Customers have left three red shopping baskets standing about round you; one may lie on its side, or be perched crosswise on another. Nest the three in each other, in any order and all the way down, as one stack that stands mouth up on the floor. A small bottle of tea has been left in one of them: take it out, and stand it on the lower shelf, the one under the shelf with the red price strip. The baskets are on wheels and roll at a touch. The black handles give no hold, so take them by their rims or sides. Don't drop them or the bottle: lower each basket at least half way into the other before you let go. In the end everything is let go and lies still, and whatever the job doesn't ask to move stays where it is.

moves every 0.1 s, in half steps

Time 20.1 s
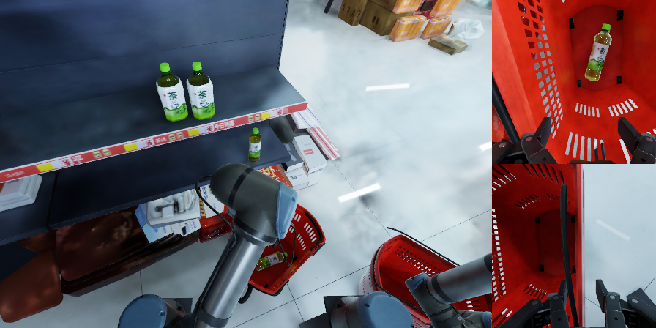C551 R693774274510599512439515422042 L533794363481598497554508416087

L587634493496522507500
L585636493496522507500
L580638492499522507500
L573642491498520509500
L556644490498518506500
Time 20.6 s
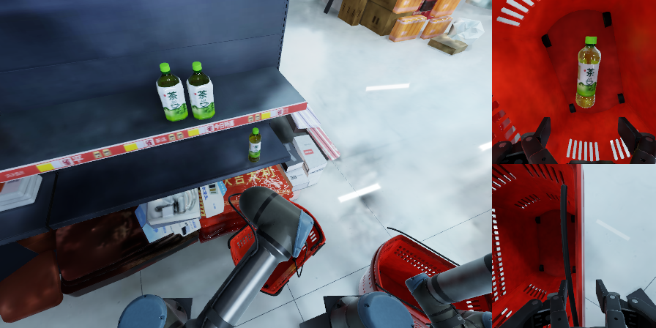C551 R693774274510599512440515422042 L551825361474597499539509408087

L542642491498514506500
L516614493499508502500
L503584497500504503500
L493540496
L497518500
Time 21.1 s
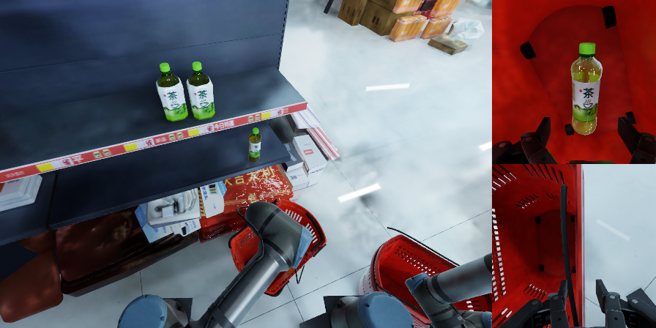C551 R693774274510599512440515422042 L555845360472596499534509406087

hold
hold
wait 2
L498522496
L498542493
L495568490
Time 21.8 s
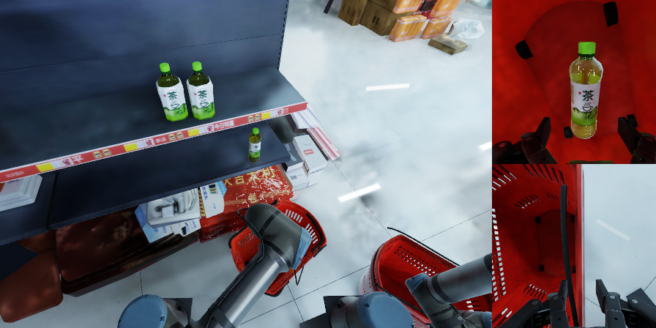C551 R693774274510599512440515422042 L554850359472596499534509406087

L493576489
L488580492
L485576496
L483564499
L484554500
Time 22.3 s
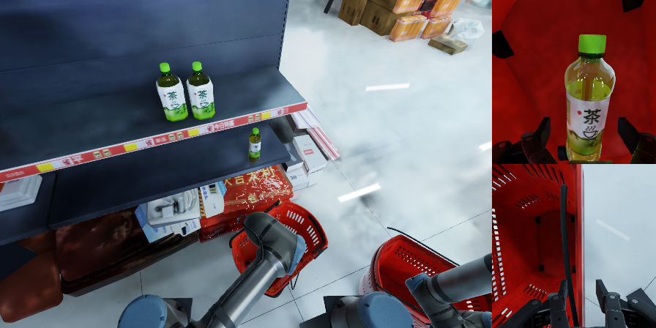C551 R693774274510599512440515422042 L552866358472596499534509406087

L489540501
L490534502
L493520502498500499460
L494510500498500499460
L499502502500500500460
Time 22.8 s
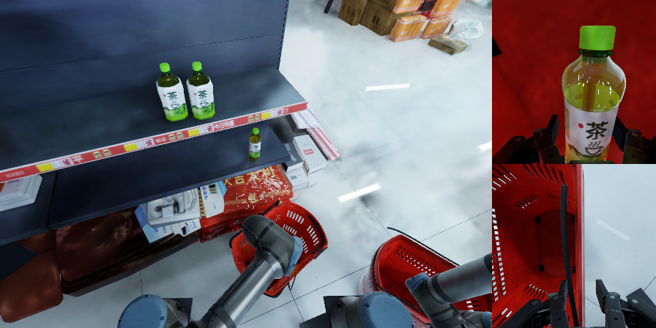C551 R693774274510599512440515422042 L550871358473596499533508406064

L499502502500498500460
L497502500500498500460
L498502499500500500460
L497502497500500500460
hold
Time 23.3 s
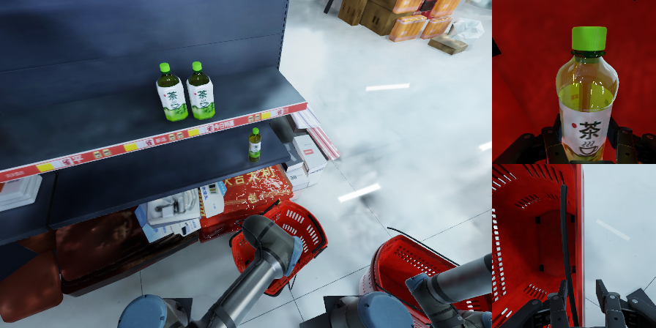C551 R693774274510599512440515422042 L550871358473596499534509406056

hold
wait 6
L497478497
L497456497
L500418500
L506398508
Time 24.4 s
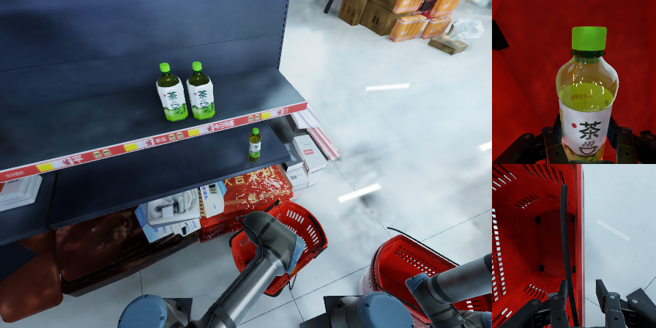C551 R693774274510599512440515422042 L549863357472596498534508406056

L502372510503496497490
L501362514504492493490
L493348523507484485490
L488346529511478478490
L480344536516468472490
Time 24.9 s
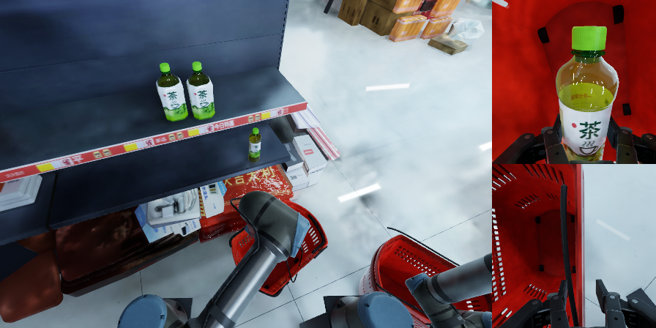C551 R693774274510599512440515422042 L547832360482598500544509411056

L476344540519464469490
L472346545523460467490
L473346548524460465490
L470346548527460468490
L469346549529462469490
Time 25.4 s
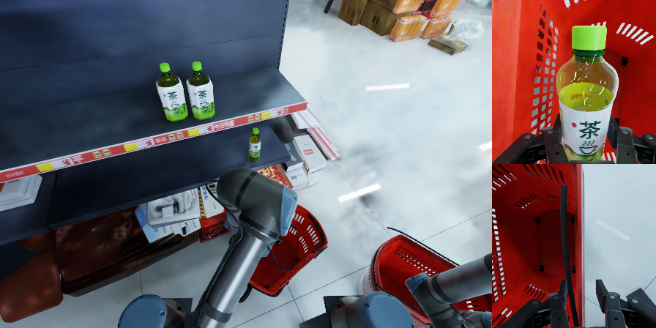C551 R693774274510599512440515422042 L541797370505599516571508430056

L463348550532462472490
L459350554535462472490
L454354561537464471490
L449358567540464474490
L442364574542466475490
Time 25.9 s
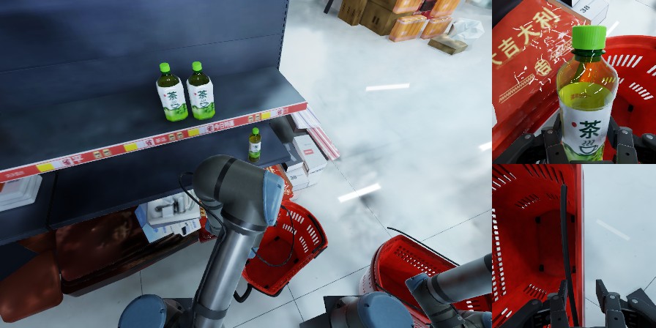C551 R693774274510599512440515422042 L531765382516587546590506456056

L435368579545466478490
L429374584547468479490
L426376584551470480490
L425376586551470483490
L423378581554470486490
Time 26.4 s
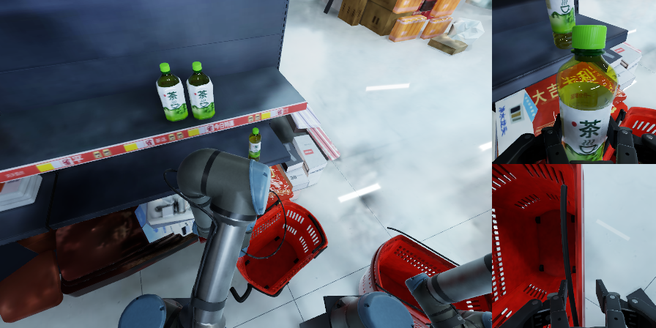C551 R693774274510599512440515422042 L515737401513560579598504481056

L422382583553470487490
L420384585553472490490
L428402588545478494490
L435422589537482497490
L452456578521488497490
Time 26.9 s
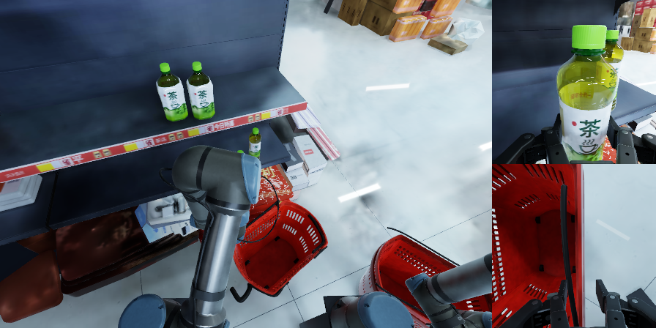C551 R693774274510599512440515422042 L499716420500529596600501500056

L465476562511494499490
L483494533
L493496515
hold
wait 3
L493498518
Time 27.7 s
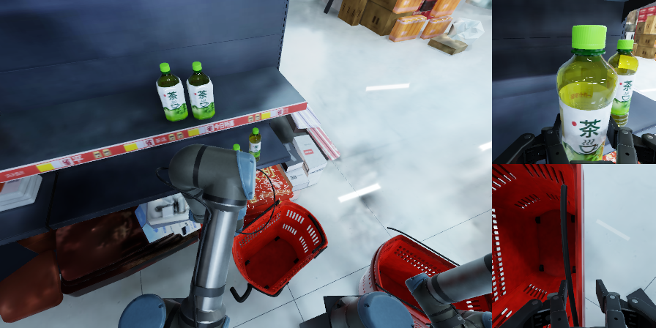C551 R693774274510599512440515422042 L496714426498526596600501502056

L486500532
L479504553
L475508560
L474508567
L474510567
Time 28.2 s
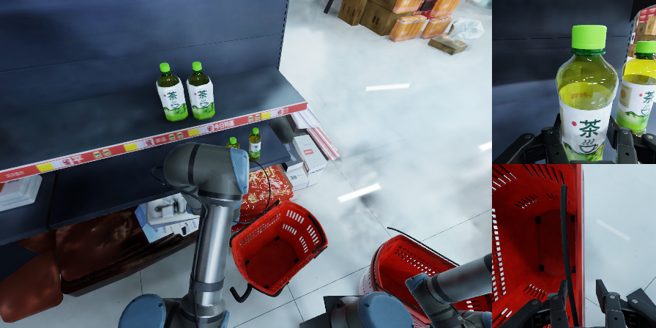C551 R693774274510599512440515422042 L491714438498526597600500502056

L479514553
L483516538
L490518521
L494518513
L498516506500498500532
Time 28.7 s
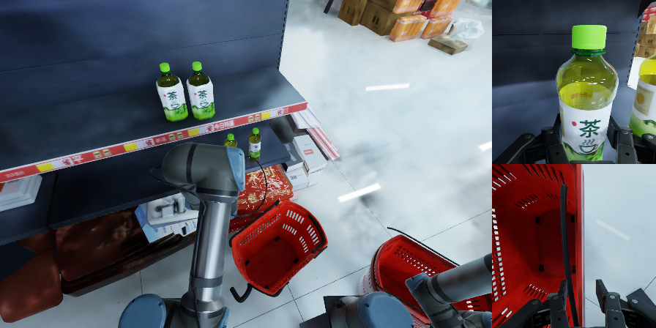C551 R693774274510599512440515422042 L488718445498526597600500502056

L497510503500498500532
L499504502500500500532
L500504500498500499523
L500504500498500499511
L498504499
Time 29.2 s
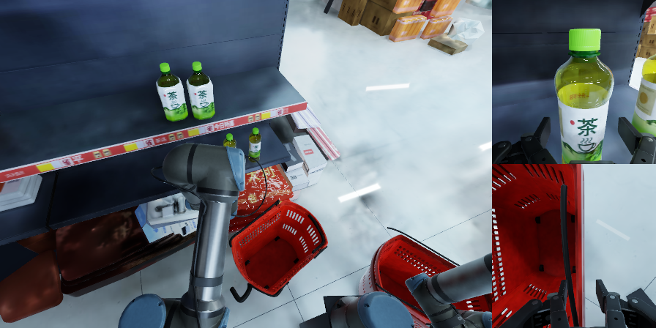C551 R693774274510599512440515422042 L488718446497526597600500503088

hold
hold
hold
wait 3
R487498518500494503500 L501500480
R475494536501486508500 L501498459
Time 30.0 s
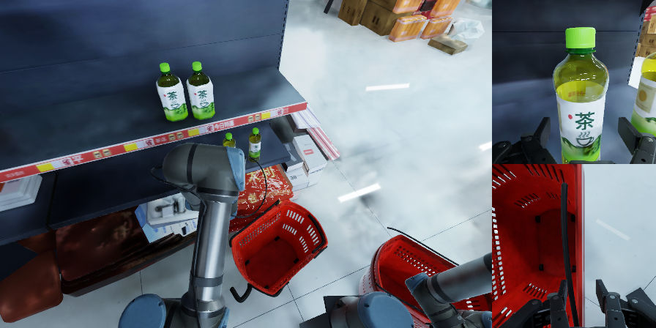C551 R692774276508599512441515421042 L488719444498526596600500503088

R447490575500470516500 L502494433
R428486597499460523500 L504492422
R403486620496450526500 L504494427
R395486621495448527500 L504494440
R379492618494444526512 L502496470
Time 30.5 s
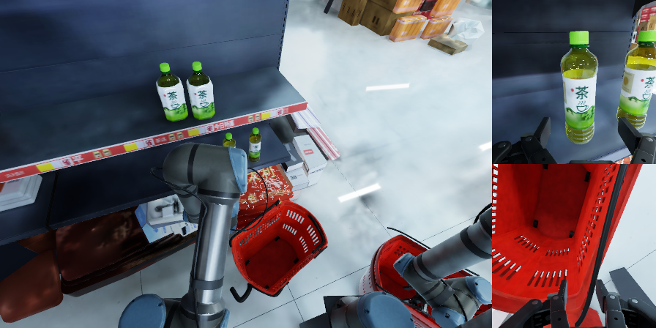C551 R673771299486599509469504405042 L488718429497527596600500503088

R374498608492446525512 L502496486
R366508599491448523518
R364514595489450522507
R363522591484450525512
R364526592480452527507
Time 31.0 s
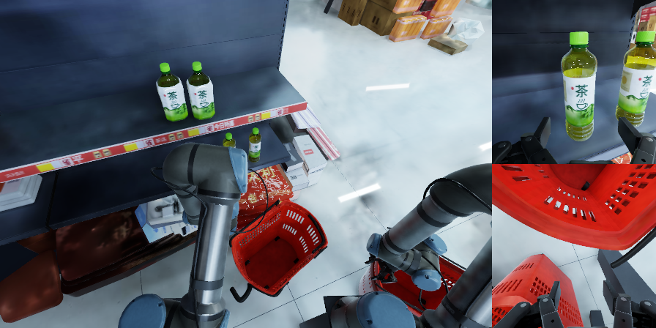C551 R643773321467594490510493401063 L488718428498526596600500503088

R365528590474454528512
R365530590472454526507
R362526582475454520512
R358520574480454514507
R360504544496460502512
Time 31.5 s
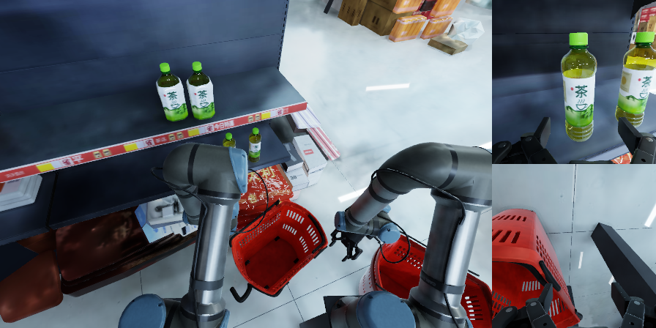C551 R612779340462583460546480413079 L488717428498526596600500503088

R363494522510464495506
R374482488529474488508
R380478477540478484500
R405490461541486482500
R417506461537488484500
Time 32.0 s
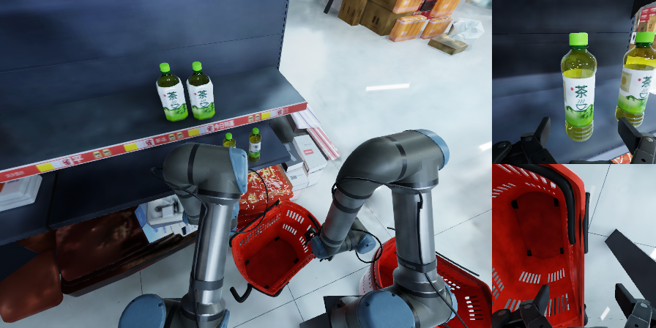C551 R585776337477594476560494420087 L488717428498526596600500503088

R448530466525494489500
R462542473515496495500
R485534487507498498500
R494514492
hold
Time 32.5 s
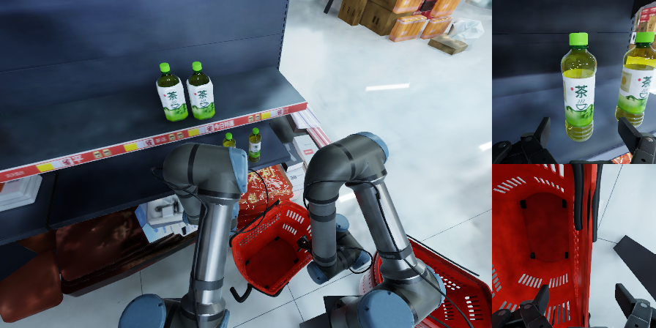C551 R579782333481597485562500422087 L488717428498526596600500503088

hold
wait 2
R497522495500500500492
R494542492500500500492
R489570488498500499467
R488578487498500499475
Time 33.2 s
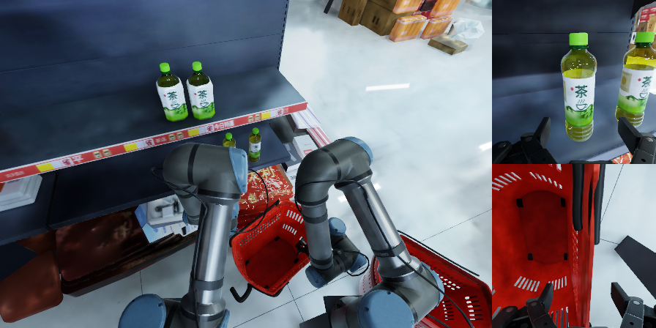C551 R577790332482597485562500422071 L488717428498526596600500503088

R488576487500502500474
R489564488500502500490
R491548492
R492538494
R495522496500500500460
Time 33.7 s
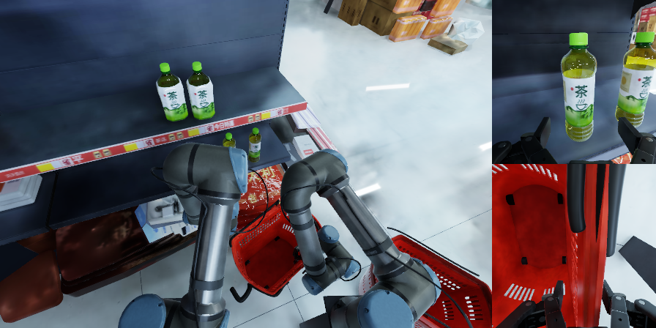C551 R575802330482597485562499421052 L488717428498526596600500503088

R497512497500500500460
R497504500500500500460
R500504500500500500465
R500502500500500500480
R500502500500500500488
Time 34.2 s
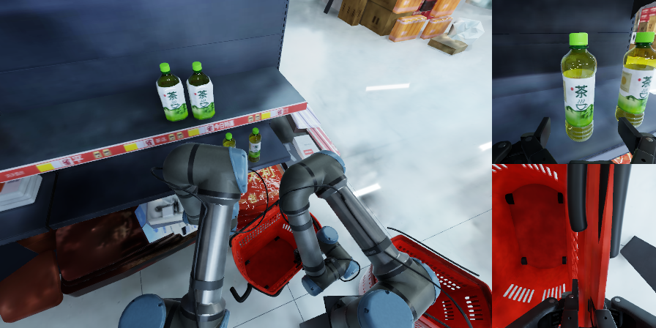C551 R575803330482597485562500421012 L488717428498526596600500503088

R501502498499500502488
R501482498499500502488
R501462498
R501430498
R499416502500500500491
R509414518498498499494
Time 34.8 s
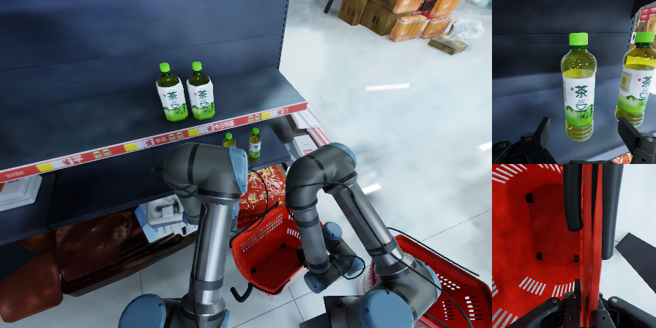C551 R575791329482597484562498421008 L488717428498526596600500503088

R513420537498498499494
R530426576500496497492
R542428599497494497491
R559430616497494495491
R565428615495496496491
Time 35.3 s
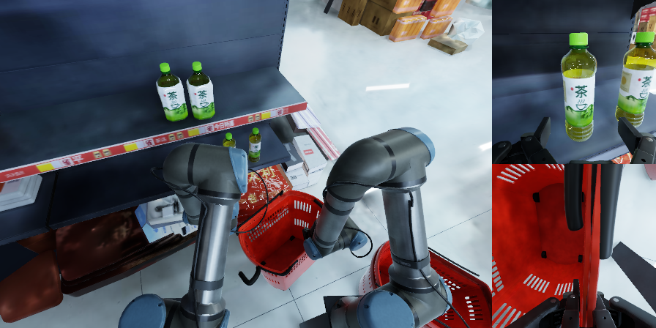C551 R585775347486597480564493424009 L488717428498526596600500503088

R572418603
R575410598498500499491
R578396572500504500491
R578388556500506500492
R579376525503510503492
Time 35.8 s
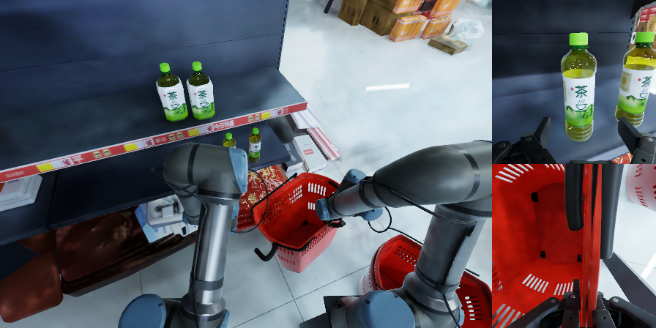C551 R602753363487597478563491422009 L488717428498526596600500503088

R575372511506512502492
R573370488509514505492
R570372483509516505492
R570374470509518505492
R571376463507520504492
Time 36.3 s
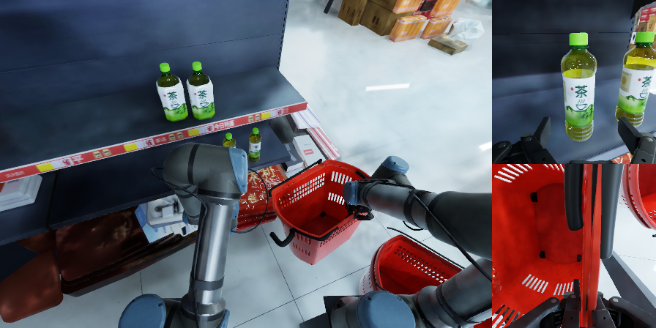C551 R619725359482597484553496415008 L488717428498526596600500503088

R573378457509522505492
R576380454509522505492
R580386450509526502492
R582390447509526502492
R590400443506532502492
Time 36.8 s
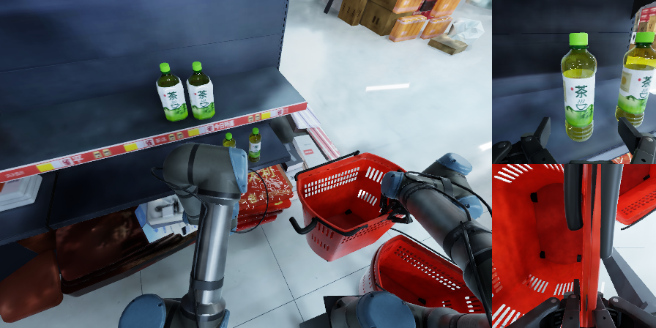C551 R637700346477597492535501406008 L488717428498526596600500503088

R596406443504534501492
R606418438503538500492
R610426436501540498492
R616442431500544500492
R616450428498546499492
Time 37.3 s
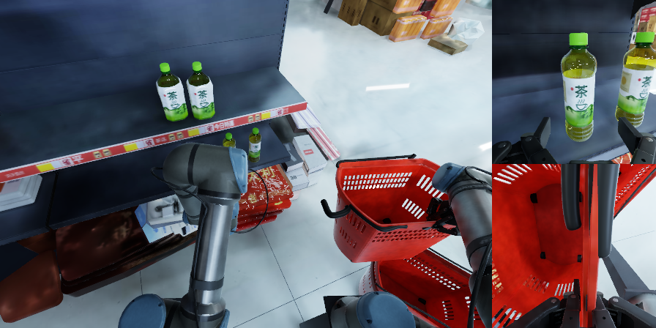C551 R661684331475597500504501400008 L488717428498526596600500503088

R620462421498548499492
R617464418498548499492
R618470414497548500492
R615474411497548500492
R615480408497548500492
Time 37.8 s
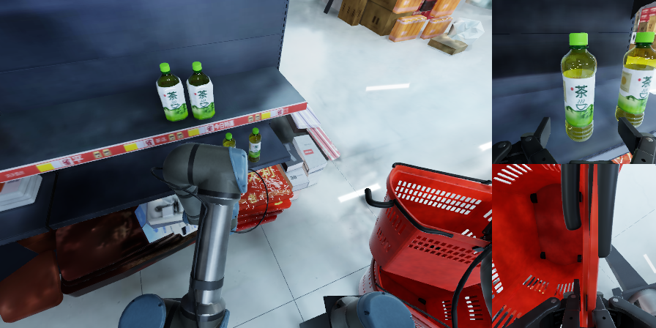C551 R687677311476597506467498406008 L488717428498526596600500503088

R610482407497548500492
R598490418497544500492
R584496429498538499492
R559508453500526500492
R541512467501516498492
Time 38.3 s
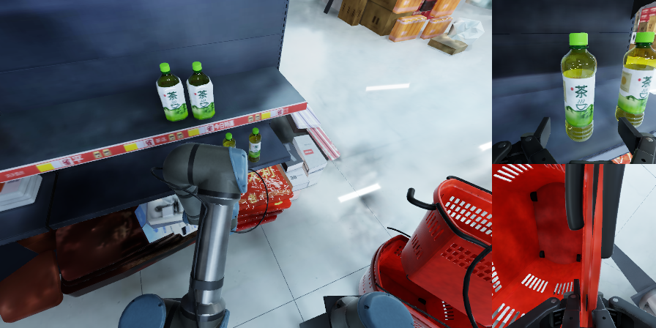C551 R705677294478597511441495419008 L488717428498526596600500503088

R519510487501508498492
R511502496
hold
R503496503
R503496503
R503496503
R503496503
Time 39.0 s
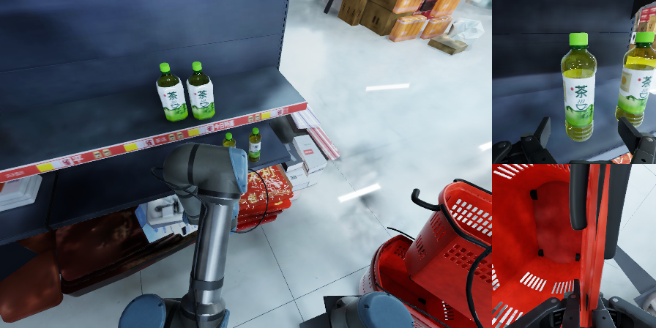C551 R707678293479597511439496421008 L488717428498526596600500503088

hold
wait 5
R500518500
R498536499
R497572497
R498592496
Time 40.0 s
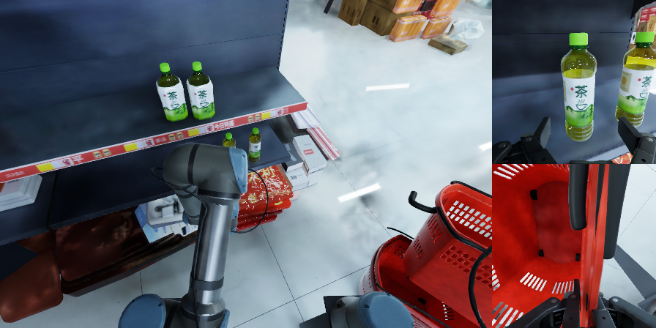C551 R707685293480597512439497421008 L488717428498526596600500503088

R494612492
R492618488
R486624483502498501492
R487622481
R480620478504500498492
